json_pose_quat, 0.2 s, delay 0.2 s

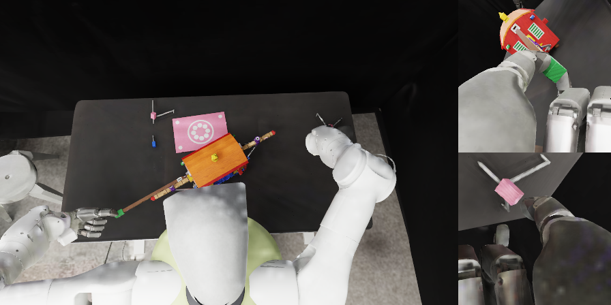R 546 -468 84, 52 -1 -85, 20 97 11, 27, tips -41 -75 199, -38 -107 197, -20 -74 103, 1 -77 96, 20 -84 87. L 225 339 144, -3 -100 0, -1 0 -100, 14, tips -42 81 195, -40 104 196, -20 74 102, 0 76 96, 18 82 86. Camera 58 -20 1217, 33 -2 -94, -3 -100 1
{"right": {"position": [0.546, -0.468, 0.084], "rotation": [0.268, 0.112, 0.957, 0.025], "gripper": 0.027, "thumb": [-0.041, -0.075, 0.199], "index": [-0.038, -0.107, 0.197], "middle": [-0.020, -0.074, 0.103], "ring": [0.001, -0.077, 0.096], "little": [0.020, -0.084, 0.087]}, "left": {"position": [0.225, 0.339, 0.144], "rotation": [0.014, -0.009, -0.708, 0.706], "gripper": 0.014, "thumb": [-0.042, 0.081, 0.195], "index": [-0.040, 0.104, 0.196], "middle": [-0.020, 0.074, 0.102], "ring": [0.000, 0.076, 0.096], "little": [0.018, 0.082, 0.086]}}

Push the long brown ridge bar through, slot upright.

{"right": {"position": [0.547, -0.468, 0.085], "rotation": [0.270, 0.110, 0.956, 0.024], "gripper": 0.029, "index": [-0.037, -0.107, 0.197]}, "left": {"rotation": [0.014, -0.010, -0.708, 0.706], "gripper": 0.000, "index": [-0.040, 0.103, 0.196]}}
